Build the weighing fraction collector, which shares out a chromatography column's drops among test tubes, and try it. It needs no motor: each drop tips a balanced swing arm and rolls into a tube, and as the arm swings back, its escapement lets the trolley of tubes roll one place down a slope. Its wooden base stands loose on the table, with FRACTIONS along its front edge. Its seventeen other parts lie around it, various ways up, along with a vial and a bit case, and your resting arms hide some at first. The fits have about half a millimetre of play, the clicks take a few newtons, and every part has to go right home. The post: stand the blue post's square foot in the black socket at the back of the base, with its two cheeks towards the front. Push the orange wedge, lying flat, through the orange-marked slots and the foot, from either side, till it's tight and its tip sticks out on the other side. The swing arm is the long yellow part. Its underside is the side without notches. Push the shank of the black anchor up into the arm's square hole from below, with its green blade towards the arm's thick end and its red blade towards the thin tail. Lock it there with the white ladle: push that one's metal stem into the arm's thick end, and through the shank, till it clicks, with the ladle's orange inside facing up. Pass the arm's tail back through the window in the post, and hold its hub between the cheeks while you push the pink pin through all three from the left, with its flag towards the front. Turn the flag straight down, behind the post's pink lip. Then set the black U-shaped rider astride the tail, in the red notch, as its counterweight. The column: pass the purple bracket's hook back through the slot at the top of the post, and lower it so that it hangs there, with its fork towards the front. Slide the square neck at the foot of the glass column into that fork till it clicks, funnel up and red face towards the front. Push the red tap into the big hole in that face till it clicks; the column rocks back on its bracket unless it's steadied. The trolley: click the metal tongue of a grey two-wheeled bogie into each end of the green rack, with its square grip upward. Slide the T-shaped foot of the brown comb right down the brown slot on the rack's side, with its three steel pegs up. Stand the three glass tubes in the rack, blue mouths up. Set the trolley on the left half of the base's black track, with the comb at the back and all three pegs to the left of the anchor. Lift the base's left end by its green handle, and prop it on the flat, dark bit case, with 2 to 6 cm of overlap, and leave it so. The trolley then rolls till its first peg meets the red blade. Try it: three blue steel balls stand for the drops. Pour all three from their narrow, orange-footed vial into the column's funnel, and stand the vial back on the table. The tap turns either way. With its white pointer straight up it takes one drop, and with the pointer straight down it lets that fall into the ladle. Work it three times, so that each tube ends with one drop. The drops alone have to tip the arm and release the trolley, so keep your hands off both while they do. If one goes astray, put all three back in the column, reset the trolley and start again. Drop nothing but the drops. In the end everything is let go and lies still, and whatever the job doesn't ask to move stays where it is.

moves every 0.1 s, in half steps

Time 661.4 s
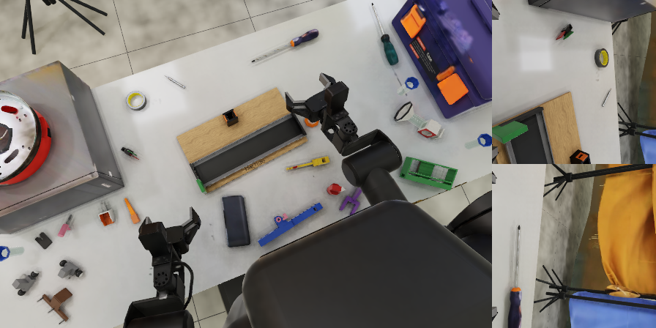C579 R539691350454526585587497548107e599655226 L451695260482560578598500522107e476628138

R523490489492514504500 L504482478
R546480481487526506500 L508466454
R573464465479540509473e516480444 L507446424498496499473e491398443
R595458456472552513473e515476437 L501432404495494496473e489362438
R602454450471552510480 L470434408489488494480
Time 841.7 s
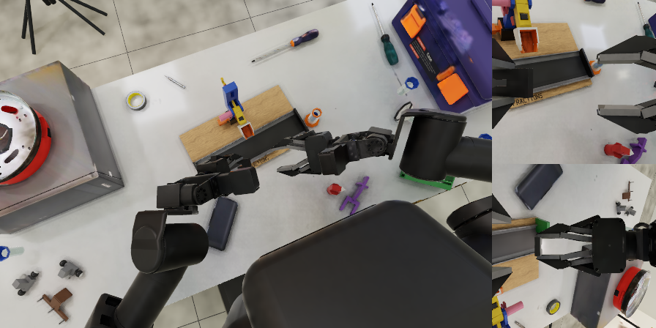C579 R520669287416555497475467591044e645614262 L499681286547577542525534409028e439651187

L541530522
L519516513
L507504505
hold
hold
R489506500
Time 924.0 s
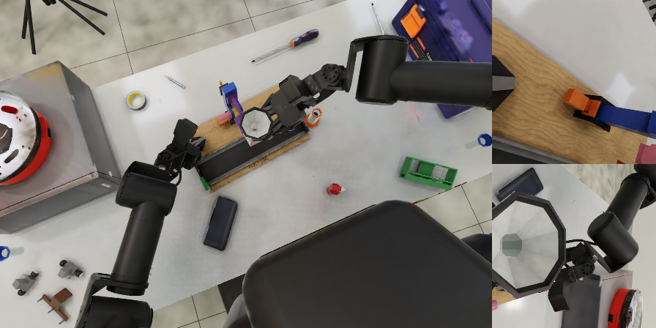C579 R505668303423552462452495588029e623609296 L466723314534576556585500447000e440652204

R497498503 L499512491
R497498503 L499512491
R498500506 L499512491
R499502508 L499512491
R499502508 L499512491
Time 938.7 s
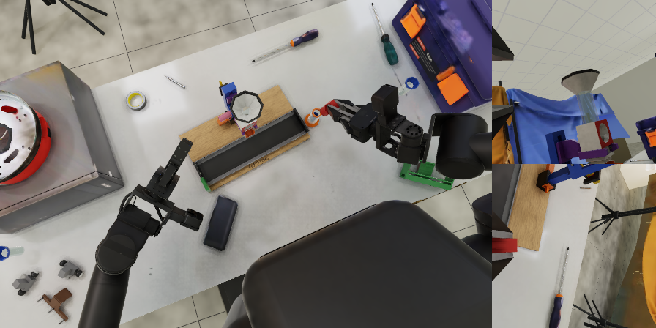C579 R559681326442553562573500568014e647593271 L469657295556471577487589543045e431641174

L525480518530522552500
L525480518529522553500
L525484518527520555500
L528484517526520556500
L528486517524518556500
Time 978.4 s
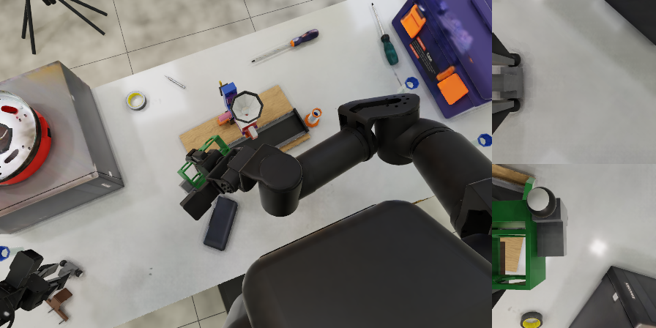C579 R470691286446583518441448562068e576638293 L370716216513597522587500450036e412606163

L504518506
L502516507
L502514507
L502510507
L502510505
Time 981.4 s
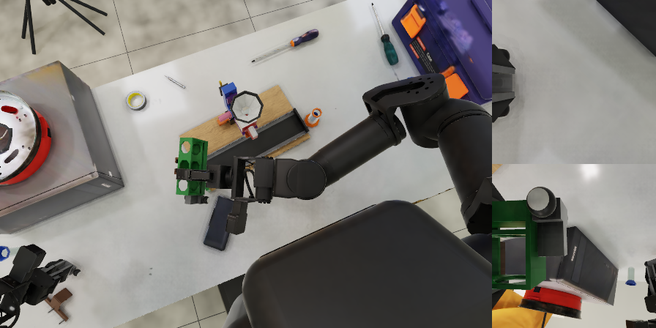C579 R463684280410542512456411485068e587629300 L373714221515596525588498453018e412605163

R484502490546462502490 L549416563516484480490
R483502487548462498490 L558422575519478477490
R483506489550464493490e463464525 L564428586520478475490
R483512489548464486490e458462523 L567432591520478475490
R481516489546466481490 L567434591522478476490
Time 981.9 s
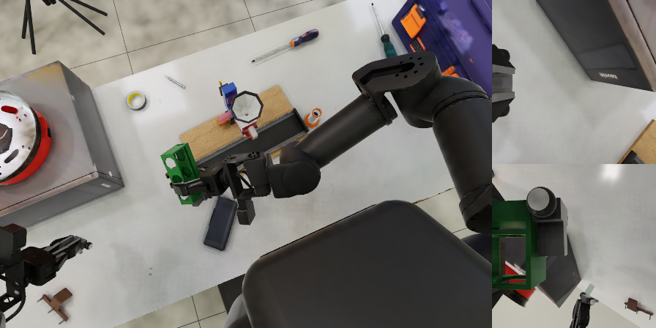C579 R459687276412547499464432437068e578620306 L390696240528585544594483471018e416605156

R481520493549468477490 L566434593522478474490
R482520491544472478490 L568438593522478474490
R484520492538476478490 L567438595522478474490
R487516495530482483490 L571442592522478474490
R488508498521486489490e475492497 L571442592522476474490
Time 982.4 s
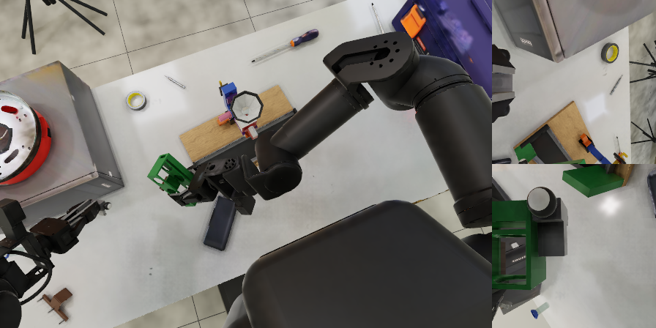C579 R456692274422562499470461413068e564611309 L406682261535569564593466486018e419612156

R494504500510492495490e497508497 L575442592521476472490
R491494501 L575444592523478472490
L578446590522478474490e539578521
R497498503 L582448590523476472490e549586524
R497498501 L583454582523478472490
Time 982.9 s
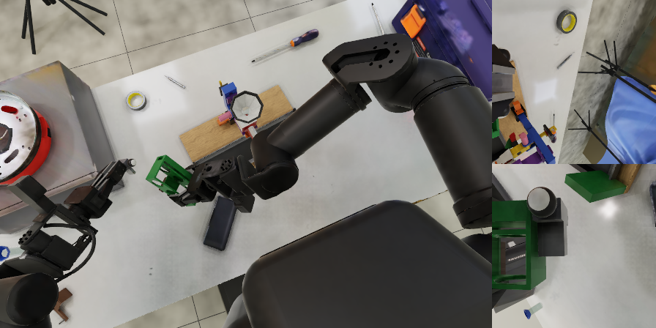C579 R456693274423564499472466410068e563612308 L425669284532547582583445499018e428628159

Re512516496 L581466568520480475490
Re514518497 L565486539514488484490
L549500516510494491490
R497498501 L522504504
R499498504 L510502502
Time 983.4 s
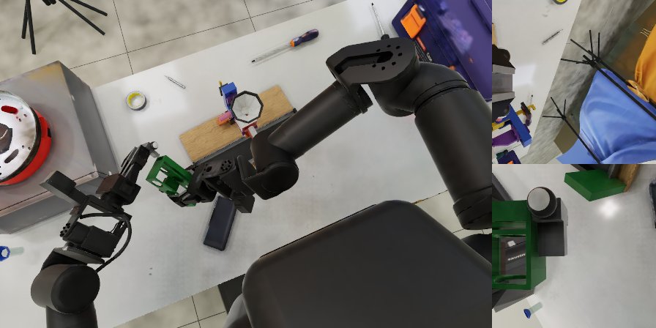C579 R456693274423564499473466410068e565614308 L439667292528534590576434501018e438639161

hold
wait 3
L500500500
L503502499
L507502498499502502490
L508502496
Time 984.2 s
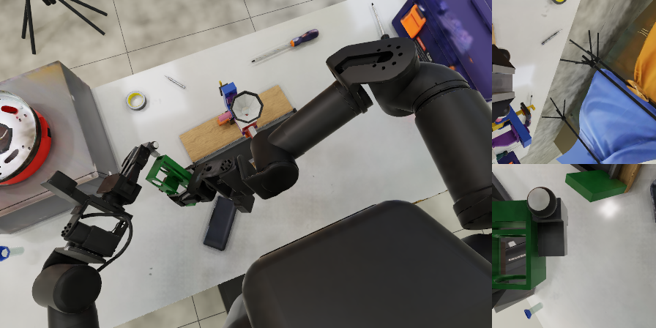C579 R456693274423564499472466410068e565614308 L440667293528534590576435501018e439639161

L506504496
L506506496
L506504496
L505504498
L505504498
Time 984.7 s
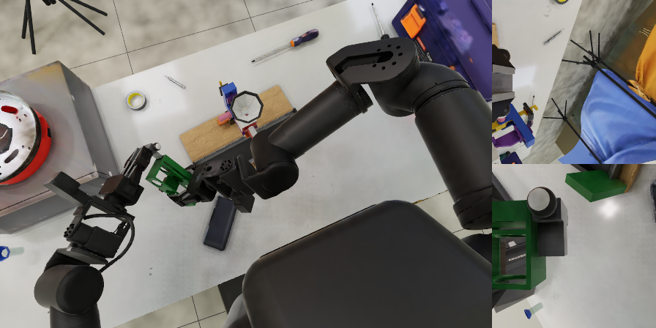C579 R456693274423564499472466410068e565614308 L441668292528534590576436501018e439639160

L504504495
L504504495
L503504497
L505504498
L506504496
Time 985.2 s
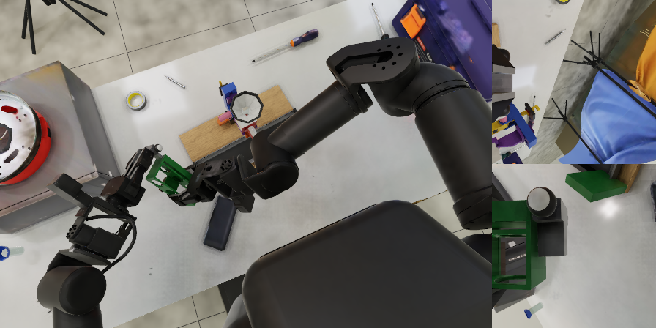C579 R456693274423564499472466410068e565614308 L441668291528534590576436501018e440639160

L508506495
L508508495
L508508495
L506506496
L506504496
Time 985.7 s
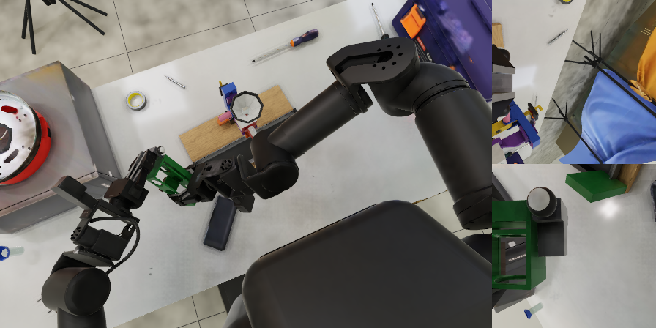C579 R456693274423564499472466410068e565614308 L443670291528534590576436501018e441639159

L506504496
L506504496
L505504498
L506504496
L508506496
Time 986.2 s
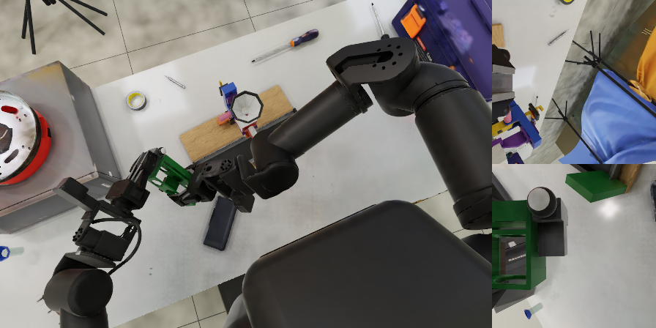C579 R456693274423564499472466410068e565614308 L443671290527534590577436501018e442639158

L508506496
L508506495
L508508495
L508508495
L508506495
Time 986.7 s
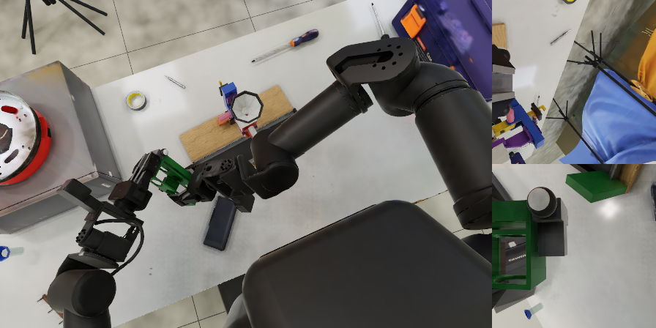C579 R456693274423564500472466410068e565614308 L444672289528534590577436501018e442639158

L506506496
L508508495
L509510493
L511510493
L509510493
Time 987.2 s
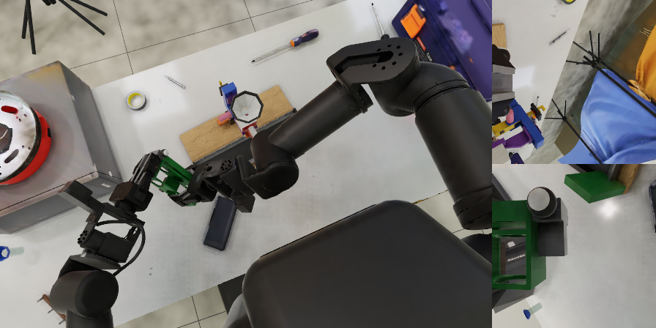C579 R456693274423564499472466410068e565614308 L444672289527534590577436501018e443639157

L508508495
L508508495
L508508495
L508508495
L508508495
L508508495
L508508495
R498498499500502500517 L508508495
R498498499500502500517 L508508495
R501500498500500500514 L508508495
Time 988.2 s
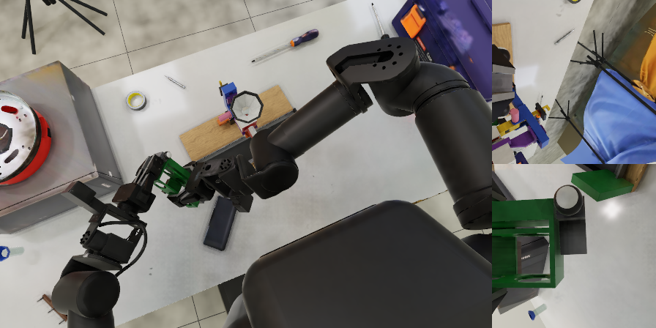C579 R455692275422563501471466410082e565614308 L446673288528535589576435501018e443639157

R507508494
R507508494
R507510494
R507510494
R517502494
R528494493
R544480497
